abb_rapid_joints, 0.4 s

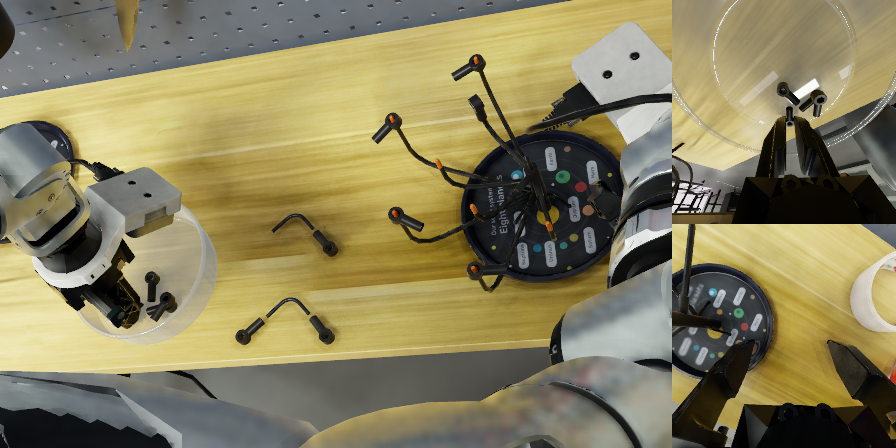R joints -44 -19 17 56 -3 24 29, 332 -162 16, 42 24 -87, 59 -80 7, 82. L joints -49 45 -64 38 -37 61 -28, 203 251 16, -16 9 -98, -53 -85 1, 9. Camera -15 -215 697, 37 37 -85, 15 -93 -33
T_ROB_R: MoveAbsJ [-44.4,-18.5,16.9,55.8,-2.9,23.8,28.5], vmax, fine, tool0;
T_ROB_R: g_MoveTo 81.7;
T_ROB_L: MoveAbsJ [-49.3,45.3,-64.4,37.9,-36.7,60.7,-28.3], vmax, fine, tool0;
T_ROB_L: g_MoveTo 9.0;

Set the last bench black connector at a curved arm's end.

T_ROB_R: MoveAbsJ [-44.2,-18.4,17.0,55.5,-3.1,24.9,28.1], vmax, fine, tool0;
T_ROB_R: g_MoveTo 81.8;
T_ROB_L: MoveAbsJ [-49.7,47.8,-63.7,32.9,-37.7,64.1,-27.8], vmax, fine, tool0;
T_ROB_L: g_MoveTo 2.3;
